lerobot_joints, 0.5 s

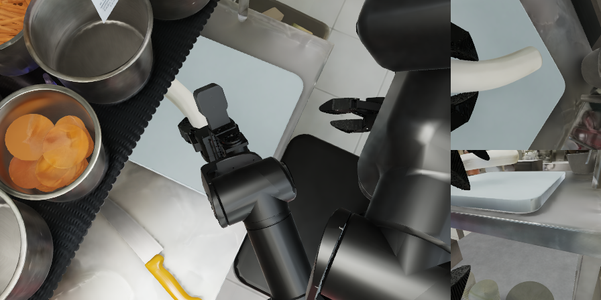R joints 24 -43 76 -105 -127 -55 38, 112 -131 0, 84 28 -47, -44 -15 -89, 95. L joints 8 22 -33 -133 12 66 6, 354 18 84, 57 -38 -72, -61 -79 -7, 40. Camera 150 294 1017, 12 -24 -96, -90 -44 0
{"right_j1.pos": 24.3, "right_j2.pos": -43.5, "right_j3.pos": 76.3, "right_j4.pos": -105.1, "right_j5.pos": -127.3, "right_j6.pos": -55.0, "right_j7.pos": 37.5, "right_grip.pos": 100, "left_j1.pos": 7.6, "left_j2.pos": 22.3, "left_j3.pos": -32.8, "left_j4.pos": -132.9, "left_j5.pos": 11.5, "left_j6.pos": 66.4, "left_j7.pos": 5.7, "left_grip.pos": 42}

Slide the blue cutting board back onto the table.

{"right_j1.pos": 24.3, "right_j2.pos": -43.5, "right_j3.pos": 76.3, "right_j4.pos": -105.1, "right_j5.pos": -127.3, "right_j6.pos": -55.0, "right_j7.pos": 37.5, "right_grip.pos": 100, "left_j1.pos": 0.2, "left_j2.pos": 11.7, "left_j3.pos": -40.6, "left_j4.pos": -123.5, "left_j5.pos": 8.8, "left_j6.pos": 68.3, "left_j7.pos": 9.4, "left_grip.pos": 0}
